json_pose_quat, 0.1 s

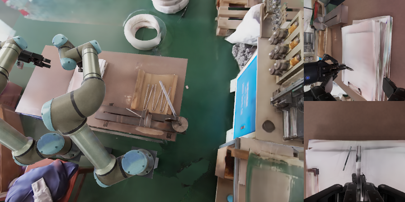R 531 247 93, 0 -8 -100, -100 -1 0, 9. L 485 471 182, 3 -81 -58, -2 58 -81, 87. Camera 40 -428 1130, 30 17 -94, 20 -97 -11
{"right": {"position": [0.531, 0.247, 0.093], "rotation": [0.030, 0.709, -0.704, 0.027], "gripper": 0.009}, "left": {"position": [0.485, 0.471, 0.182], "rotation": [0.008, -0.014, 0.890, -0.456], "gripper": 0.087}}

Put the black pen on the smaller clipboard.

{"right": {"position": [0.493, 0.289, 0.089], "rotation": [0.032, 0.719, -0.694, 0.031], "gripper": 0.000}, "left": {"gripper": 0.088}}
